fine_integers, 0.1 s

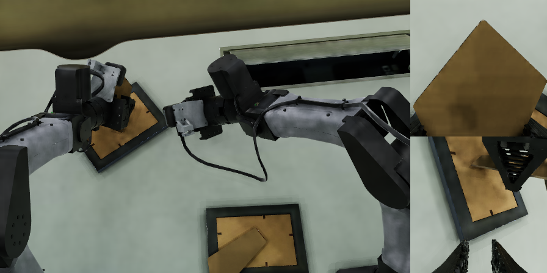R 380 60 72, 29 75 -59, 83 10 54, 21. L 443 179 52, 59 -38 -71, -45 -89 10, 52. Camera -44 51 855, 43 -5 -90, -12 -99 0
38014,5982,7224,-14888,-21685,-12971,2093,44294,17924,5167,26199,-5620,10338,5186

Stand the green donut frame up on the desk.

34852,7876,10693,-14512,-21314,-15790,3078,44179,17816,6355,26327,-5739,10363,4126
